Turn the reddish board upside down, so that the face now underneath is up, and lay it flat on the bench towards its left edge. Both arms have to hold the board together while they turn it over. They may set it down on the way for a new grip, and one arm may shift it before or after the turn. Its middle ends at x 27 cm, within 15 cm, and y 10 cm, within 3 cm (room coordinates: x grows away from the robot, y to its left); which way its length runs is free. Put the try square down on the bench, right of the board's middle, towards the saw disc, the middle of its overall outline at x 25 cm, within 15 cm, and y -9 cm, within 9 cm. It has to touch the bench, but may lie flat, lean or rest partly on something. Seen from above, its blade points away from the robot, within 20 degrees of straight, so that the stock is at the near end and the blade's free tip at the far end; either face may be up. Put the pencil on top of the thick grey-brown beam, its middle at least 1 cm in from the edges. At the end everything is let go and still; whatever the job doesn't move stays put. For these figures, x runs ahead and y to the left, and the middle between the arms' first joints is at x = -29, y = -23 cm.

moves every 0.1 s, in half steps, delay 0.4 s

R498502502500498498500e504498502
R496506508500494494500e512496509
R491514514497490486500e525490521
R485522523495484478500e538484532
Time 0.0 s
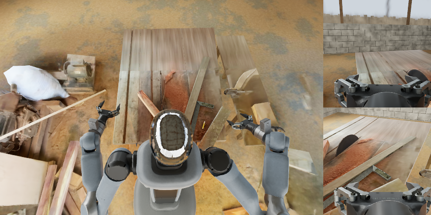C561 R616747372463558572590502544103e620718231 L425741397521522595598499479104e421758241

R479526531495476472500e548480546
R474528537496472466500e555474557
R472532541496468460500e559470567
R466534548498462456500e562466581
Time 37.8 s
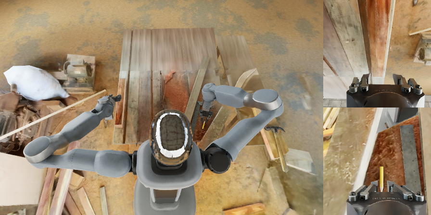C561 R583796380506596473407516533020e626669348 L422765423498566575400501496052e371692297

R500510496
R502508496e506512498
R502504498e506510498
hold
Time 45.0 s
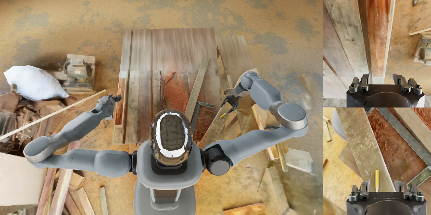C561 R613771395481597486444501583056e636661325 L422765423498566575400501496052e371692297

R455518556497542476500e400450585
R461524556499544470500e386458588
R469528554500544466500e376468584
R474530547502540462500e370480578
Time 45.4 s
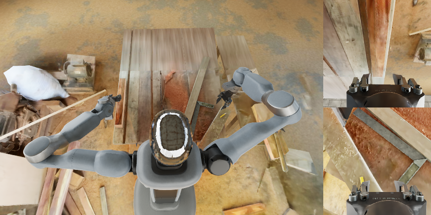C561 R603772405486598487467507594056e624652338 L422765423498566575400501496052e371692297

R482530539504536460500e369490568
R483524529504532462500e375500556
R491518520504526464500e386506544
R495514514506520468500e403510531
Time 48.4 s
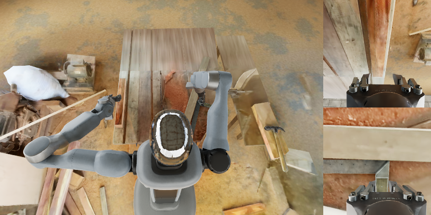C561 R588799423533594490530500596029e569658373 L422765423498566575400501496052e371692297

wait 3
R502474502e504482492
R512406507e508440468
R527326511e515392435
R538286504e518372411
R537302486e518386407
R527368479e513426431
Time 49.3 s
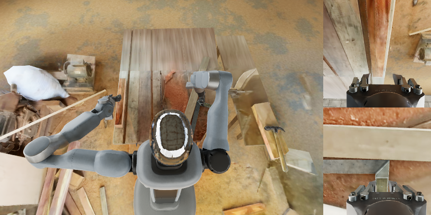C561 R588792422533594488529502596029e569652368 L422765423498566575400501496052e371692297

R513446487e507470470
R506490494
R506500496
R506500498
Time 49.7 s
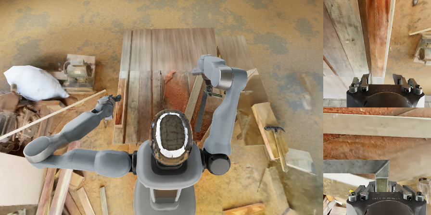C561 R594755421533594490529500596029e572634356 L422765423498566575400501496052e371692297

R506498500
R504498500
hold
hold
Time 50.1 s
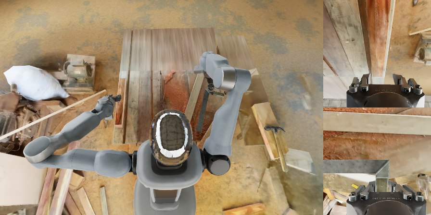C561 R594754420533594490529500596029e572631353 L422765423498566575400501496052e371692297

hold
R502500502e502500500
R502502506500494498490e502502502
R503504512500486498490e502502502
R497508516502480496490e502502502
R497510522504476494490e504502502
R489514527502468494490e504504504
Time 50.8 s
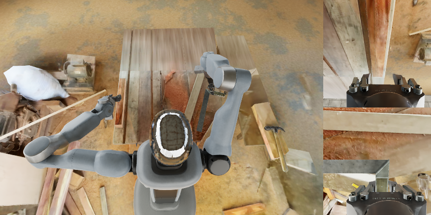C561 R595754420534593490528500596029e573631353 L422765423498566575400501496052e371692297

R486514533504462492490e504504504
R476516539504458494490e504504504
R464518542504452494490e504506506
R452518548504446494490e506506506
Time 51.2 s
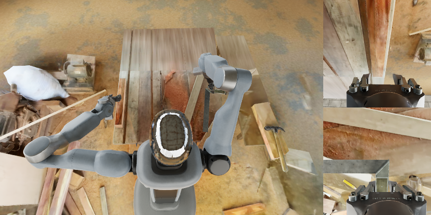C561 R595755426539592499510497599029e573632353 L422765423498566575400501496052e371692297

R434518547504442496490e506506506
R420518548506440498490e506506506
R402518543504436498490e506506506
R385520534502432500490e506508506
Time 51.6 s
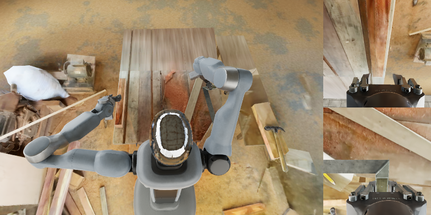C561 R590757435542589517475494597029e574633354 L422765423498566575400501496052e371692297

R367518526502428502490e508508506
R356518511502426502490e508508506
R342516494502424504490e508508506
R335514474500424504490e508508506
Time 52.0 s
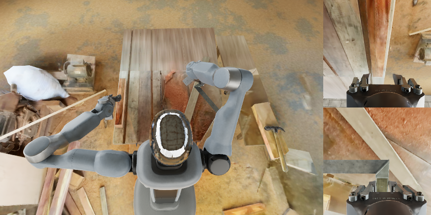C561 R571760446531587538434491574029e576634355 L422765423498566575400501496052e371692297

R332512456498424506490e508508506
R335510438498424506490e508508506
R344508419498424504490e508508506
R351506401496424502490e508508506
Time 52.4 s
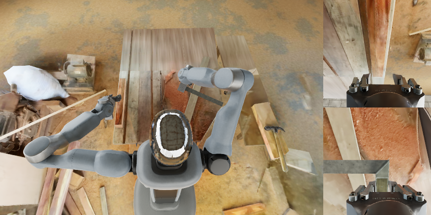C561 R540762446505586550405490528029e577635356 L422765423498566575400501496052e371692297

R364502388496426502490e508508506
R380498380496428500490e508508506
R400498375496430498490e508508506
R416498374496434498490e508508506
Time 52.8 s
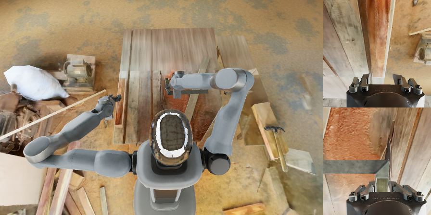C561 R508763432476587544405488473029e579637357 L422765423498566575400501496052e371692297

R436498375498438496490e508508506
R450496380500440494490e508508506
R464496388500444494490e506508504
R477496399500450494490e506508504
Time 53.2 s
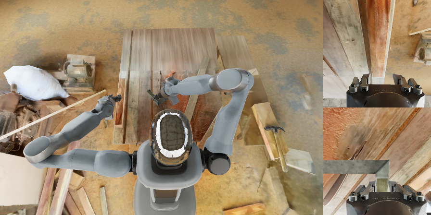C561 R488763407460588526430489429029e580638358 L422765423498566575400501496052e371692297

R488498410502454492490e506508504
R492498420504458492490e504508504
R499496432504462492490e504506504
R503496442504468494490e506506502
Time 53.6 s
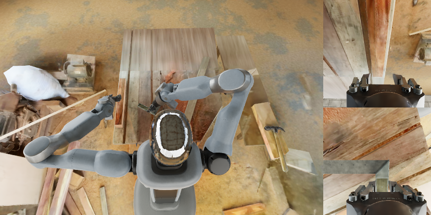C561 R481762385458590509463492407029e582639359 L422765423498566575400501496052e371692297

R504496454504474494490e506504502
R504498460504478494490e502504504
R503498472504482496490e502504502
R503498478502486498490e502504502
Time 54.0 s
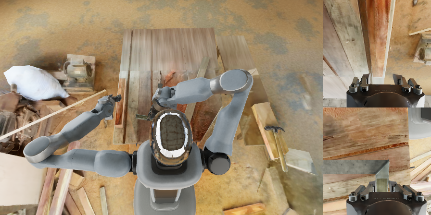C561 R481762373462592502490498401029e582640359 L422765423498566575400501496052e371692297

R501498486500492500490e502502502
R498500492e500502502
R498500496
R498500496
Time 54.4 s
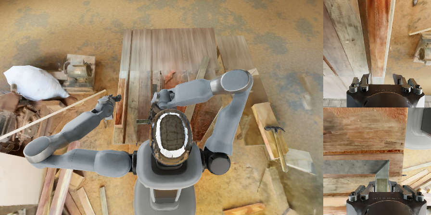C561 R483761367466594500503501400029e583641359 L422765423498566575400501496052e371692297

R498498496
R498498496
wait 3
R498522504e491510512
R495576516e470540538
R497640522500498498490e449578565
R500674510498494496490e439604573
R502664492498492496490e443604561
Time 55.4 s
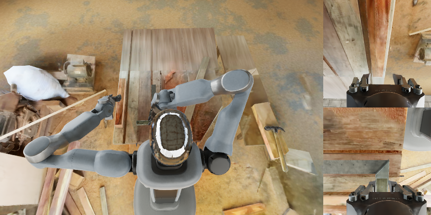C561 R482762366465594499504500400029e581644362 L422765423498566575400501496052e371692297

R501612488e462572538
R502550494e483532515
R500512504
R500500506
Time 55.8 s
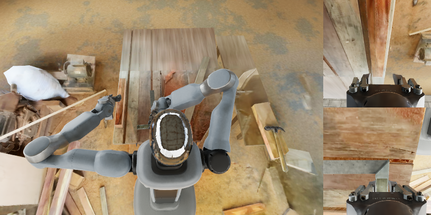C561 R481792368466594498509501400029e574657371 L422765423498566575400501496052e371692297

hold
hold
hold
R502500502500500500526
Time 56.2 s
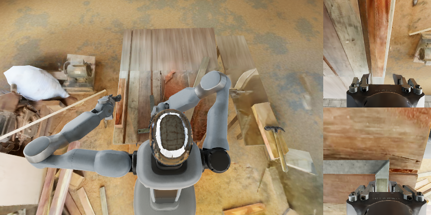C561 R481798367466594497509500400029e570664375 L422765423498566575400501496052e371692297

R502500502500500500526
R500500500500500500523
R502502500500500500507
hold
hold
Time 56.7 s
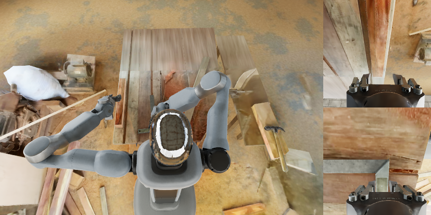C561 R481798367466594497509500400047e570664375 L422765423498566575400501496052e371692297

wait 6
R504468502e515478489
R514400507e546432464
R518342505e569398439
R514362499e559414441
R506434494e527460469
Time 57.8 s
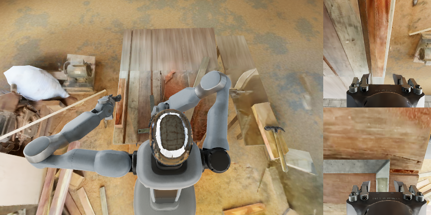C561 R482797367466594497509500400053e573660372 L422765423498566575400501496052e371692297

R502486494
hold
hold
hold
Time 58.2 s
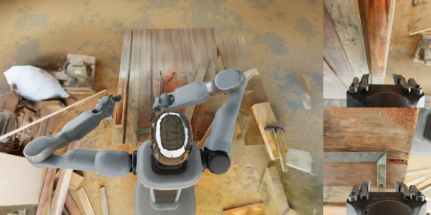C561 R485774368466594498509501400053e581648365 L422765423498566575400501496052e371692297

hold
hold
hold
hold
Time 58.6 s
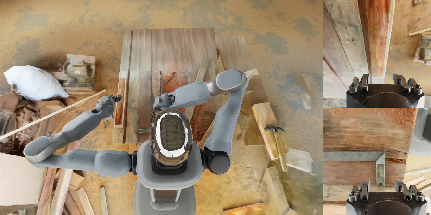C561 R485774367466594497509500400053e582648365 L422765423498566575400501496052e371692297

hold
hold
hold
hold
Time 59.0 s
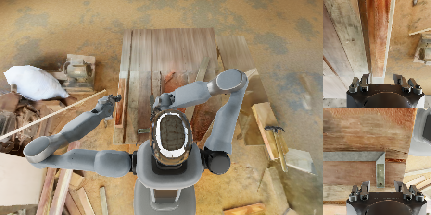C561 R485773367466594497509500400053e582647365 L422765423498566575400501496052e371692297

hold
hold
hold
hold
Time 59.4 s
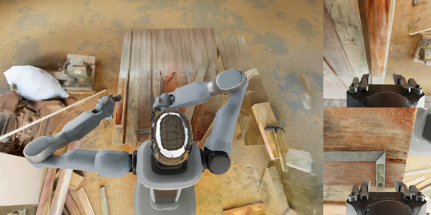C561 R485773367466594497509500400053e582647365 L422765423498566575400501496052e371692297

done
